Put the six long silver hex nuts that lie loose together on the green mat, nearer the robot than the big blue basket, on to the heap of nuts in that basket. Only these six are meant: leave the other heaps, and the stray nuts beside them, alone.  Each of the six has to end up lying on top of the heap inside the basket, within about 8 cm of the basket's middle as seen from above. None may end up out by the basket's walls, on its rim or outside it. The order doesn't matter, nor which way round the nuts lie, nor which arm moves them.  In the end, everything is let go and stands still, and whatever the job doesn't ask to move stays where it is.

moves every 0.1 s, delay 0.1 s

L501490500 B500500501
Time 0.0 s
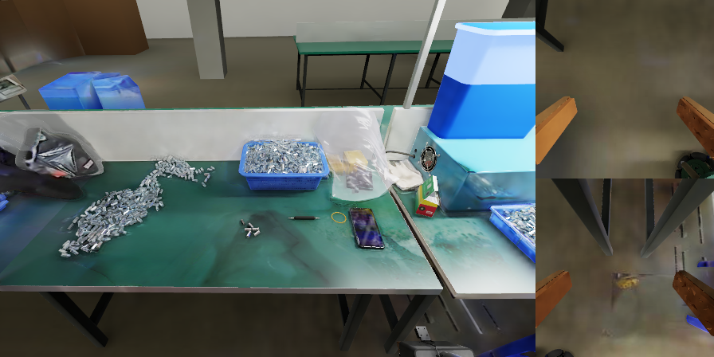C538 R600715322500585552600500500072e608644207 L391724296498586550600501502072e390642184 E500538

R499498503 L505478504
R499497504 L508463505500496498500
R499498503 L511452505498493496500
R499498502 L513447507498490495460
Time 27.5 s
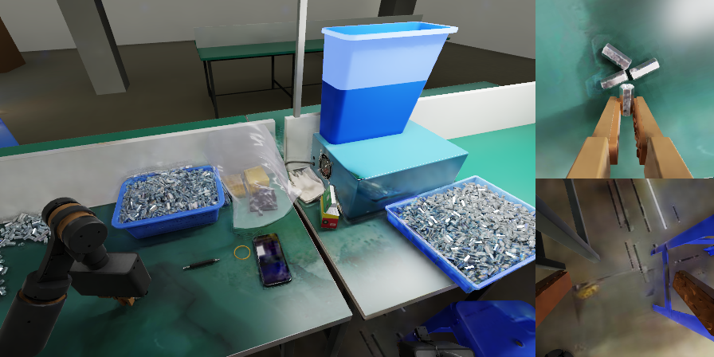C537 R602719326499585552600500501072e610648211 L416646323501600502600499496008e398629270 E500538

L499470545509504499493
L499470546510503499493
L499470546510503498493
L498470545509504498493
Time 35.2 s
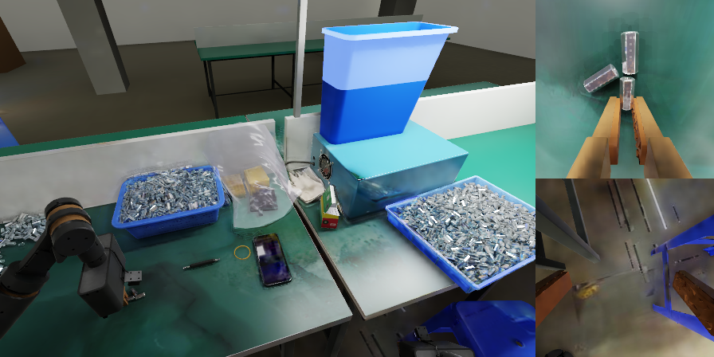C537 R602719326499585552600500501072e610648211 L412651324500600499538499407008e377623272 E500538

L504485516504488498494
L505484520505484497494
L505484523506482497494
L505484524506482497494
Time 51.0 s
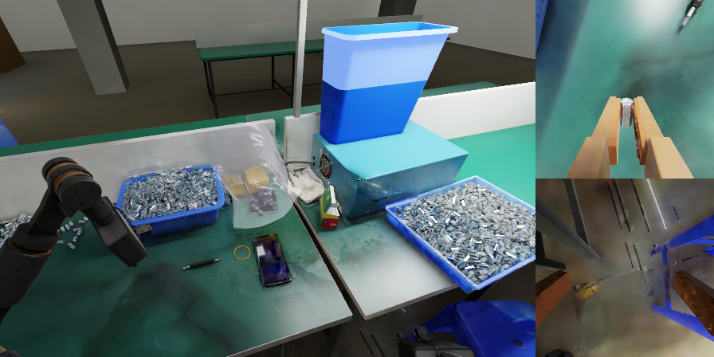C537 R602719326499585552600500501072e610648211 L418635345508598515571505430008e386615282 E500538

L498478533506483494493e514489510
L498478533507483494493e515489509
L499478533507484494493
L498478533506484495493
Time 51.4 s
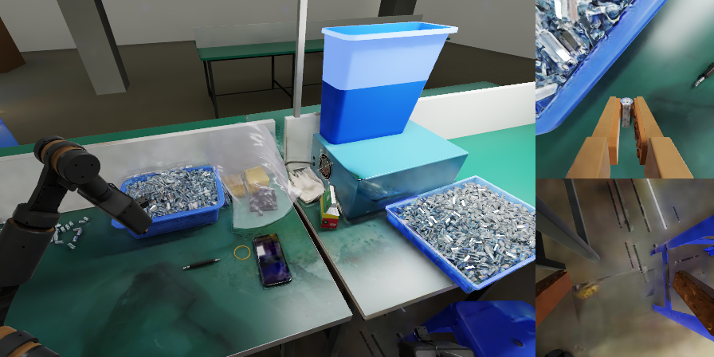C537 R602719326499585552600500501072e610648211 L416626360511596527587504451008e391610286 E500538

L497478533506484495493
L498478533506484495493
L498482528505486495493
L499484524505489496493
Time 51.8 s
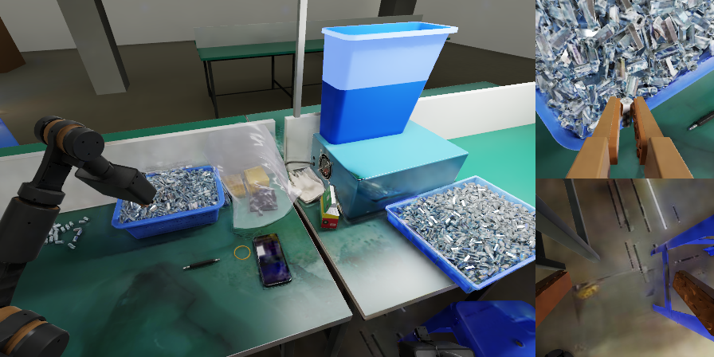C537 R602719326499585552600500501072e610648211 L415618373509592538596501473008e394604290 E500538

L499491513503494498493
L500497503
hold
hold
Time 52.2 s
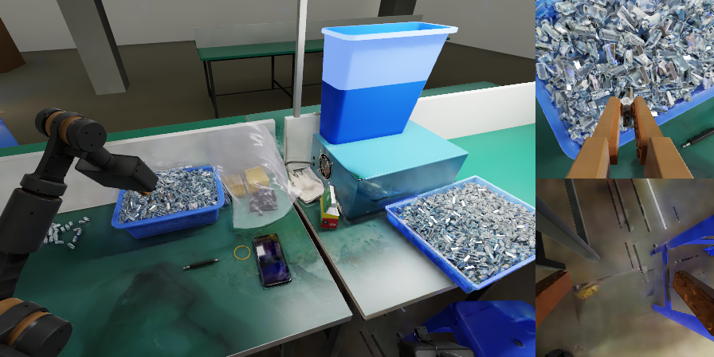C537 R602719326499585552600500501072e610648211 L415614378509590543598500481008e395602292 E500538

L500505504
L499508508
L499508509
L499510507
L499513505
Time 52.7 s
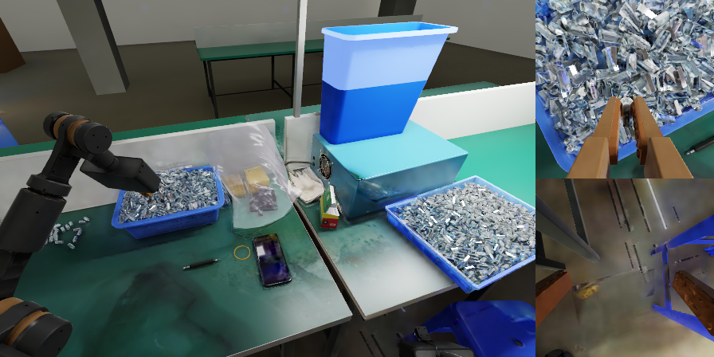C537 R602719326499585552600500501072e610648211 L414617381509590542598499481008e395602292 E500538

L499513504499499500493
L499510503
L500508502
L500504500500500500514
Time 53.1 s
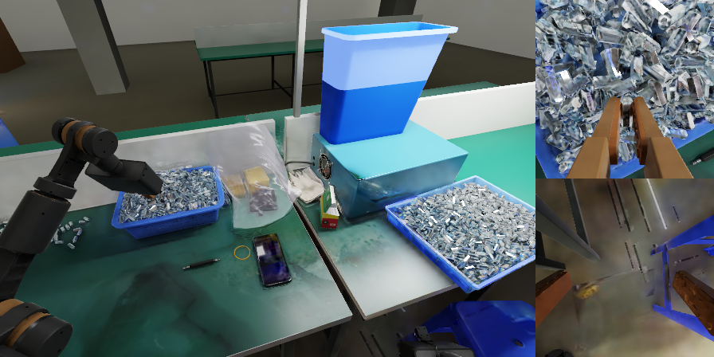C537 R602719326499585552600500501072e610648211 L414621383509590542598499481008e395602291 E500538

L500502500500500500507
hold
hold
hold
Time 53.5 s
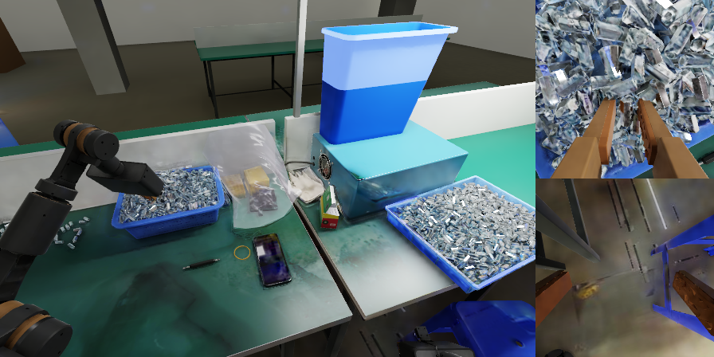C537 R602719326499585552600500501072e610648211 L414622383509590542598499482015e395603291 E500538

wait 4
L500496500
L500493500
L495488489
L490484479
L487480472500500500540e498508495
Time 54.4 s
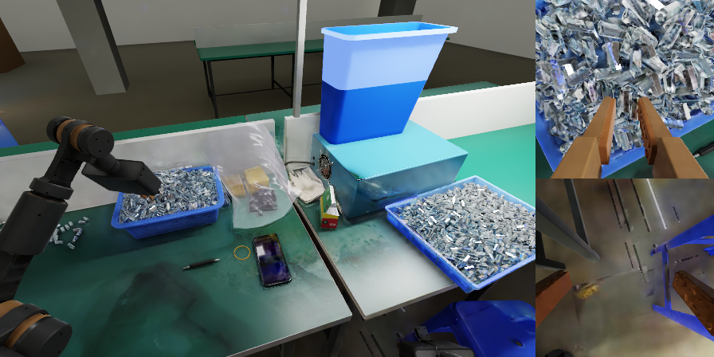C537 R602719326499585552600500501072e610648211 L413618380509590542598499481015e395603291 E500538

L485478467500500500540e498508495
L485476465500500500540
L484476465500500500537
L484476466501500500525
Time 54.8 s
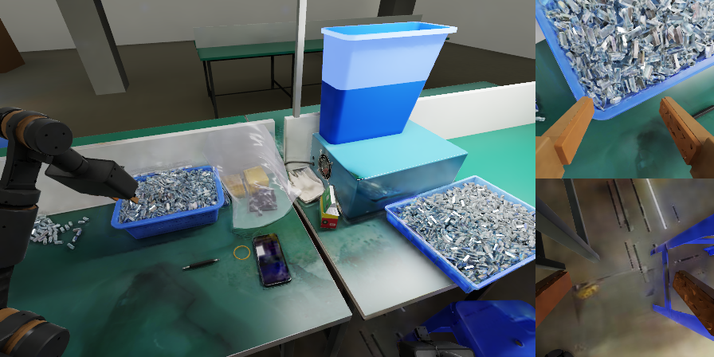C537 R602719326499585552600500501072e610648211 L407609365508591542598500481052e393605289 E500538

L484476466501500500514
L488481473
L491486481
L496493491
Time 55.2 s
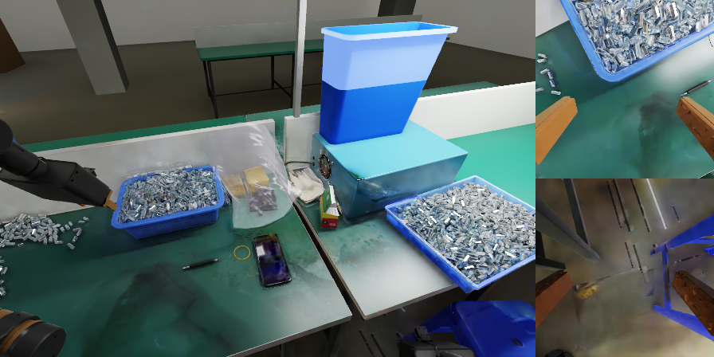C537 R602719326499585552600500501072e610648211 L402601352508591542598500481072e391606289 E500538

L499498498
hold
hold
hold
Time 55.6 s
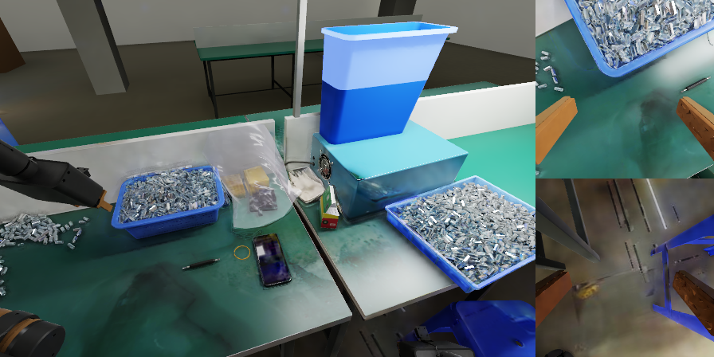C537 R602719326499585552600500501072e610648211 L401600350508591542598500481072e391605289 E500538

hold
hold
hold
hold
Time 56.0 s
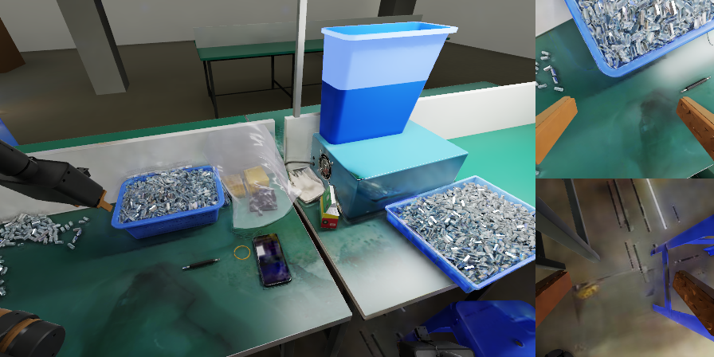C537 R602719326499585552600500501072e610648211 L401600350508591542598500481072e391605289 E500538

hold
hold
hold
hold
